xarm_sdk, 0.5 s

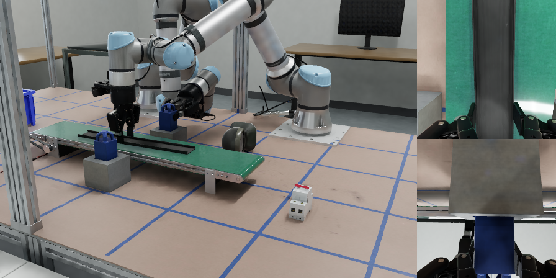R 421 2 121, 96 -1 -29, 1 100 1, 46. L 586 -53 85, 1 0 -100, -100 -6 -1, 51. Camera 1584 780 505, -83 -45 -32, -48 88 0
right.set_servo_cartesian([421.2, 1.5, 120.8, 177.5, 73.1, 177.1])
right.set_gripper_position(443)
left.set_servo_cartesian([586.1, -53.2, 84.6, -179.5, -0.3, -86.7])
left.set_gripper_position(496)

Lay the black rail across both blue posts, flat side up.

right.set_servo_cartesian([421.3, 1.6, 110.0, 179.2, 73.1, 178.2])
right.set_gripper_position(716)
left.set_servo_cartesian([584.9, -52.0, 82.9, -179.8, -0.1, -86.7])
left.set_gripper_position(102)
